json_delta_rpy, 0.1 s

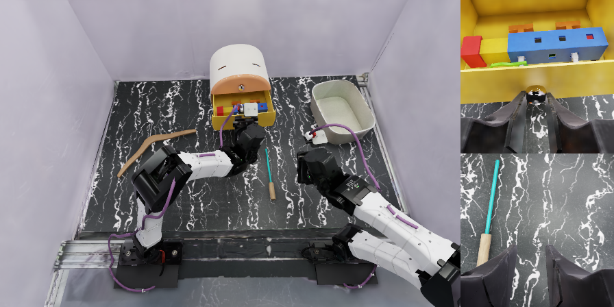R 237 -191 144, 80 12 -59, 15 -99 0, 32. L 412 -4 141, 98 2 -22, 2 -100 -3, 22. Camera -178 25 951, 50 2 -86, 0 -100 -3

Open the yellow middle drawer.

{"left": {"position": {"x": -2.6, "y": -0.3, "z": 0.0}, "grip": 0.00}}
